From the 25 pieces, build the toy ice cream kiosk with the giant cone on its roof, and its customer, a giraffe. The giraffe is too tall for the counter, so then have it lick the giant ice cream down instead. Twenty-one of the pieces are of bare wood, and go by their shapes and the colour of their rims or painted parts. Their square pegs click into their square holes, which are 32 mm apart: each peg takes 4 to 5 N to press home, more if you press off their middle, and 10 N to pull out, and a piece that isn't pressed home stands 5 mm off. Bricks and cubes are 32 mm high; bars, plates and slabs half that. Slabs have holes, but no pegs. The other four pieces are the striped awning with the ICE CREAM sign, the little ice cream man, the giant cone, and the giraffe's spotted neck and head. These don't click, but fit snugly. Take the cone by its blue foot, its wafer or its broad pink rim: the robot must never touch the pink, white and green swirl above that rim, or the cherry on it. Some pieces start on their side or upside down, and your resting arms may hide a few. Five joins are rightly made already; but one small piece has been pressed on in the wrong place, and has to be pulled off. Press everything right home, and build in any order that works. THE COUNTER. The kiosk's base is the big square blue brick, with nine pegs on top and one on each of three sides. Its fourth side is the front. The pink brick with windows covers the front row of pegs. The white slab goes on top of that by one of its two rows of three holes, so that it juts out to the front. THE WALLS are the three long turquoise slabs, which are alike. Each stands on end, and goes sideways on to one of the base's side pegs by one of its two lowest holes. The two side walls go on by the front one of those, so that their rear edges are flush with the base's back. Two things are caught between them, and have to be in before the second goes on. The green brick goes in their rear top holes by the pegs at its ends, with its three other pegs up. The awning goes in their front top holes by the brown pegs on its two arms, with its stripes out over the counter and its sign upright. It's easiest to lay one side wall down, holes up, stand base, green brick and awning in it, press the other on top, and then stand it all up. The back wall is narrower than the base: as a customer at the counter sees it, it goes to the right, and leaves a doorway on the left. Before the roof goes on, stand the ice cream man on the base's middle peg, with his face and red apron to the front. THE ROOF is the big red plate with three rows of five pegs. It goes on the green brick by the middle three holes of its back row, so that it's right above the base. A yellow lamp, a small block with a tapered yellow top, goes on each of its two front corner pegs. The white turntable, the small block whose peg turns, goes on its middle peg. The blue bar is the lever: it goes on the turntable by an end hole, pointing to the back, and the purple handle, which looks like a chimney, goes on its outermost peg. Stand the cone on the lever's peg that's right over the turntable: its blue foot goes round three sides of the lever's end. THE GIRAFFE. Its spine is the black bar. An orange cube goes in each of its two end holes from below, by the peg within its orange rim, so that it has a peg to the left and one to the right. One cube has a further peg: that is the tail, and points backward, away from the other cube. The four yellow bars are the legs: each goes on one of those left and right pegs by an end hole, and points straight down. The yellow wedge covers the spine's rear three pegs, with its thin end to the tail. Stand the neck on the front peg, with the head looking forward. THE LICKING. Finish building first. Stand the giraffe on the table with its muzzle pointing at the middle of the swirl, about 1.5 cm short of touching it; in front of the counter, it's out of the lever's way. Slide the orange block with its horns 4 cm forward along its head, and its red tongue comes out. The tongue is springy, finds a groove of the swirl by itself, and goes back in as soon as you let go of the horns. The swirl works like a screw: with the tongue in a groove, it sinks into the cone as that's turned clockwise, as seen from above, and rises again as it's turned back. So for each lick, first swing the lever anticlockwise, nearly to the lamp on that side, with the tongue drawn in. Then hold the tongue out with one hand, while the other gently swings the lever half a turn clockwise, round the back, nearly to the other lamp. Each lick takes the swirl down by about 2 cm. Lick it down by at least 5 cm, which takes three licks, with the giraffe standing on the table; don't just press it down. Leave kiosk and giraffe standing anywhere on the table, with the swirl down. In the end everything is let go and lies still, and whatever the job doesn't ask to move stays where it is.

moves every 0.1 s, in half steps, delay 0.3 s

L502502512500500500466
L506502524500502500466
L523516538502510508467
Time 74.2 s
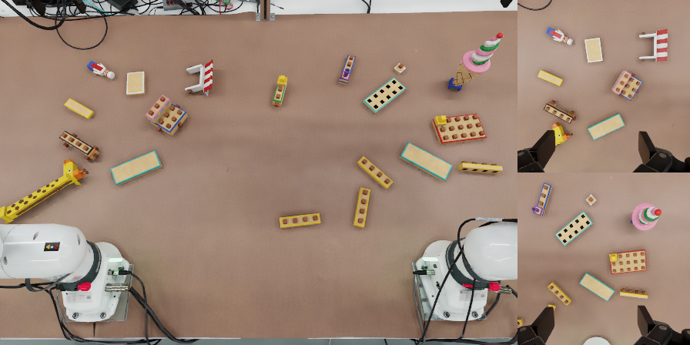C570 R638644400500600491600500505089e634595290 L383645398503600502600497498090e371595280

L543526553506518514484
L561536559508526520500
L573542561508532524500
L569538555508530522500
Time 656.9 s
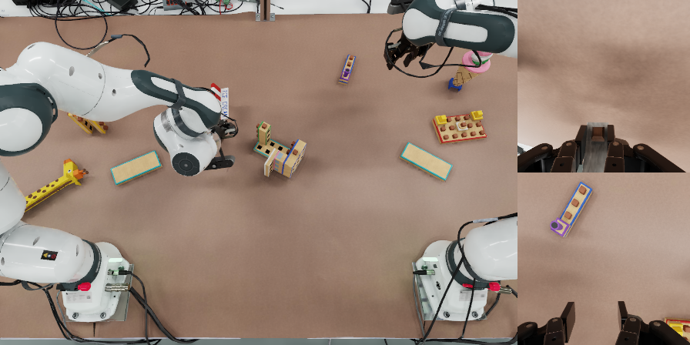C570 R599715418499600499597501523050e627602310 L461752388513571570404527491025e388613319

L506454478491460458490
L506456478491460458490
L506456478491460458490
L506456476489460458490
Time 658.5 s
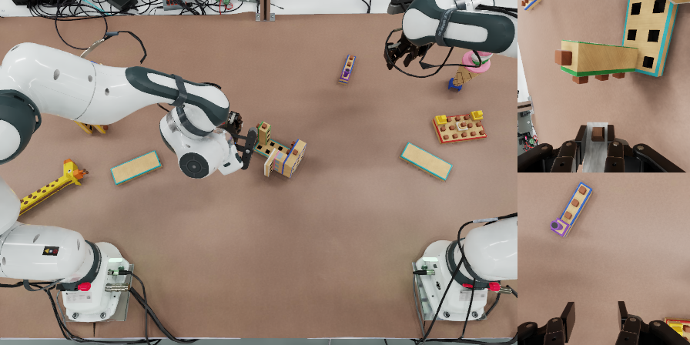C570 R599715418499600499597501523050e627602310 L476740380522571567481571432025e386609314

L510454484487462458490
L510454484487462458490
L508454484487462460490
L508454484487462460490
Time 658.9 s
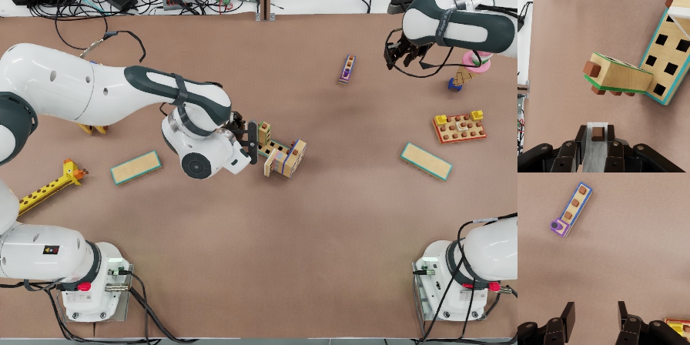C570 R599715418499600499597501523050e627602310 L479737378524571566508567426025e386608313

L508454484487462462490
L508456486487464462490
L508458486487466464490
L508458486487466464490
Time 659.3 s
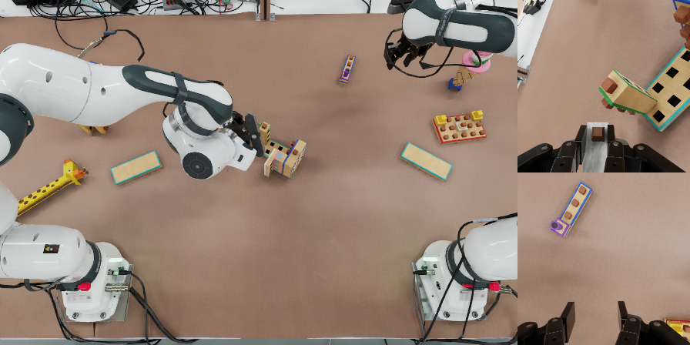C570 R599715418499600499597501523050e627602310 L483734376526571566534557425025e385608312

L508458486487466464490
L508458486487466464490
L506458486487466464490
L506460488487468466490
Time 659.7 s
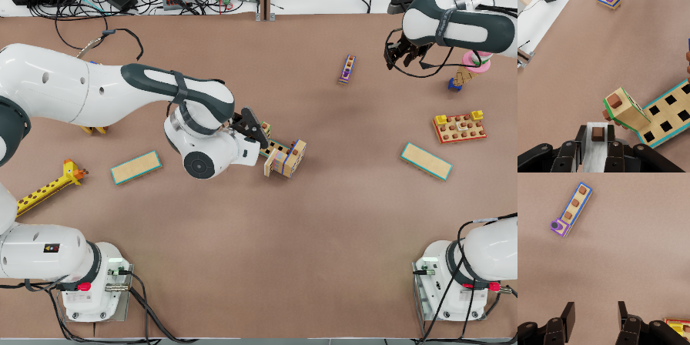C570 R599715418499600499597501523050e627602310 L486732375528571565554544428025e385607311

L504460488487468468490
L502462490488472472490
L500464490490474476490
L500466490490478478490
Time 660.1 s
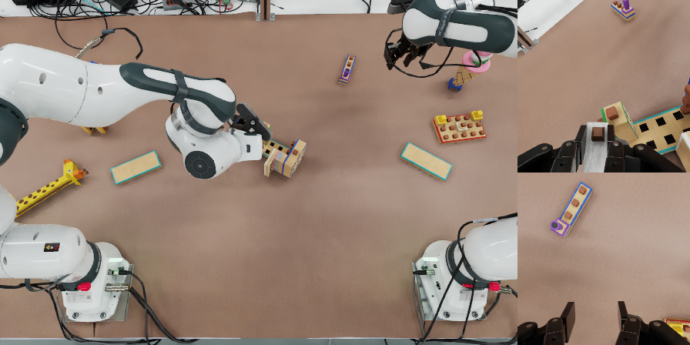C570 R599715418499600499597501523050e627602310 L489729373530571564571528435025e385607311

L498468490492480478490
L500470490492480478490
L502470488492482478490
L504472486492482478490
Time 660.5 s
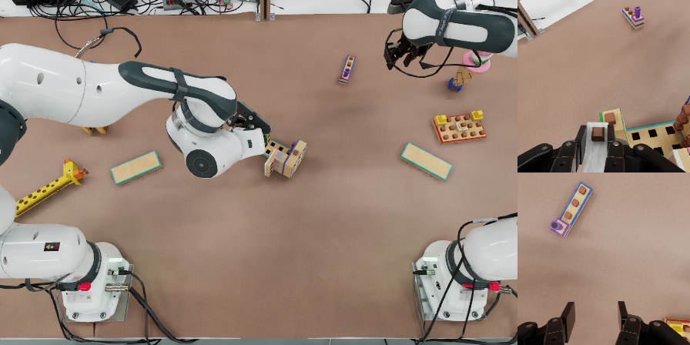C570 R599715418499600499597501523050e627602310 L490728373531571564580517442025e385607311

L504472486492482478490
L506478484492486482490
L508484484494488484490
L506492486496492488490
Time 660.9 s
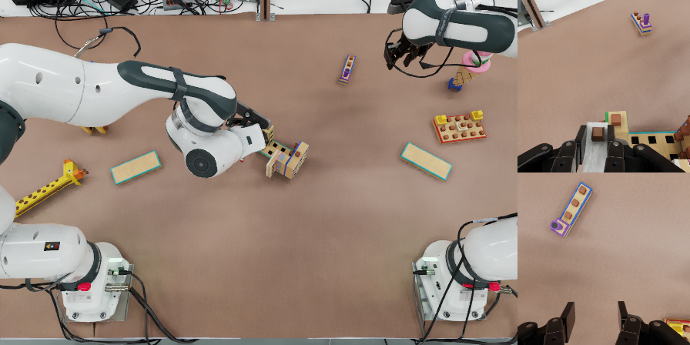C570 R599715418499600499597501523050e627602310 L491727372531571564586508449025e385606311

L502500490498494492490
L500506492498496494490
L500512492
L500516492
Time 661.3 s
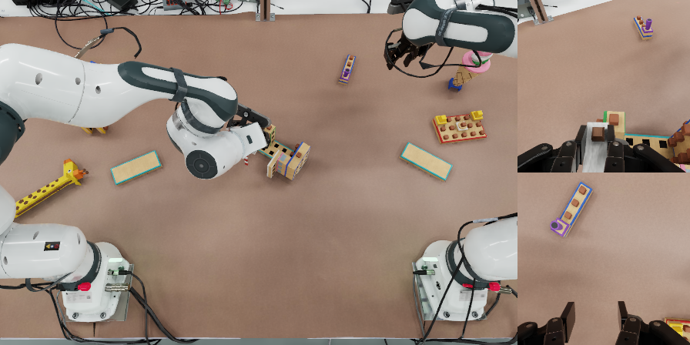C570 R599715418499600499597501523050e627602310 L492727371532571563588502452025e385607311

L500516494
L498514496
L498510496
L500506498
